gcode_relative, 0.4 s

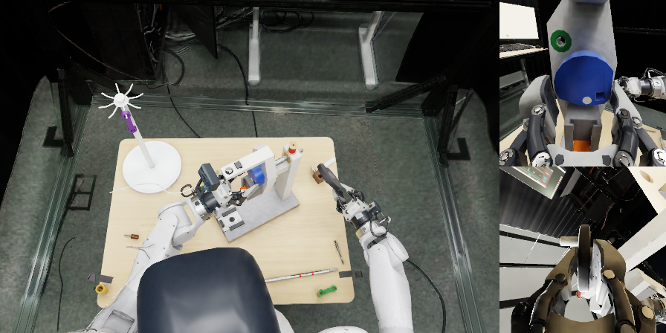R 495 -356 153, 91 40 -12, -38 70 -60, 15. L 464 -75 300, 47 -84 27, -88 -47 7, 66. Camera 17 -44 1255, 44 -3 -90, -1 -100 2

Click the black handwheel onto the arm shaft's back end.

T1 G91 G1 X20.0 Y44.3 Z67.8 A18.2 B14.1 C1.8 S0.0
T2 G91 G1 X0.0 Y0.0 Z0.0 A0.0 B0.0 C0.0 S24.6
